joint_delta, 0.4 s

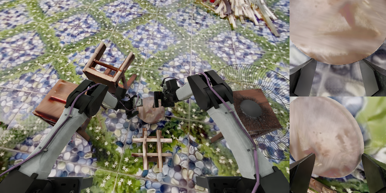R joints 18 177 103 9 -18 14, 436 -104 57, 29 42 -86, 20 -91 -37, 87. L joints -21 186 108 15 44 52, 410 51 30, 7 -77 -64, -99 -10 2, 81. Camera 67 1 875, 47 0 -88, 0 -100 0

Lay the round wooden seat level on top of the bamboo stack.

R517463471497441512500 L488451461537526497499
